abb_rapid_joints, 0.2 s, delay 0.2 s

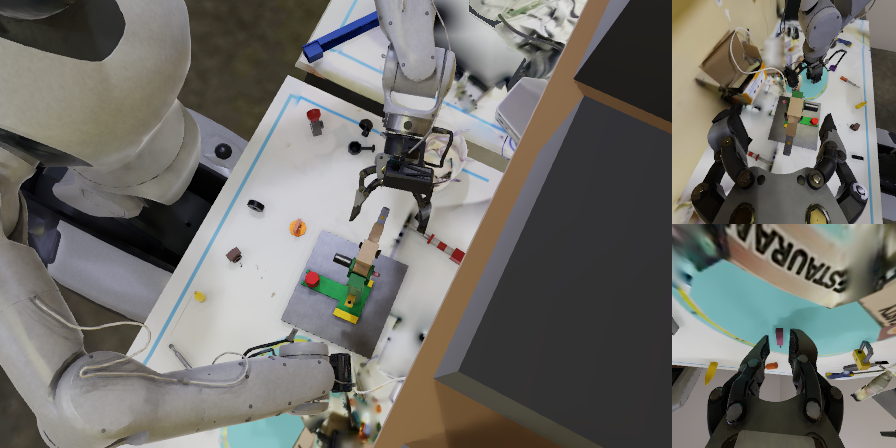R joints 2 -59 -38 -70 14 9 64, 390 -269 19, -22 -12 -97, 49 -87 0, 26. L joints -8 -43 23 -96 15 -24 1, 459 29 273, 23 -86 -45, -97 -25 0, 99. Camera 508 -254 1199, -13 26 -96, 90 44 0
T_ROB_R: MoveAbsJ [1.8,-59.0,-38.1,-70.2,14.5,8.8,64.1], vmax, fine, tool0;
T_ROB_R: g_MoveTo 25.8;
T_ROB_L: MoveAbsJ [-8.0,-42.7,22.8,-96.0,15.2,-23.9,1.0], vmax, fine, tool0;
T_ROB_L: g_MoveTo 98.8;

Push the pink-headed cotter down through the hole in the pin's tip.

T_ROB_R: MoveAbsJ [1.2,-59.5,-38.2,-69.3,14.4,7.9,64.1], vmax, fine, tool0;
T_ROB_R: g_MoveTo 0.0;
T_ROB_L: g_MoveTo 99.7;
